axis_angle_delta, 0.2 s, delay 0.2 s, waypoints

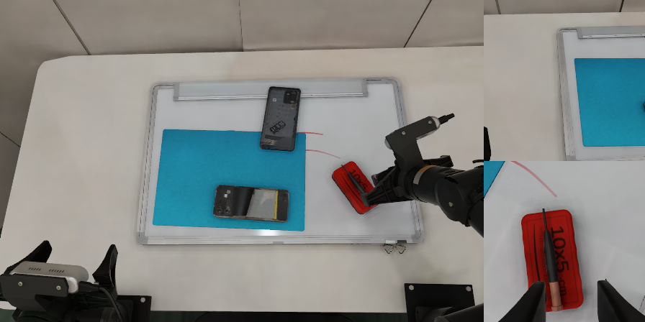R 261 -212 139, 41 20 -89, 44 -90 0, 29. L 97 291 260, 86 -5 -50, -4 -100 4, 100. Camera 2 12 874, 37 5 -93, 2 -100 -5

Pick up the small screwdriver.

right position: 1.5 2.7 -7.1; rotation: -0.35 0.68 0.65 9.5; gripper: 2.8
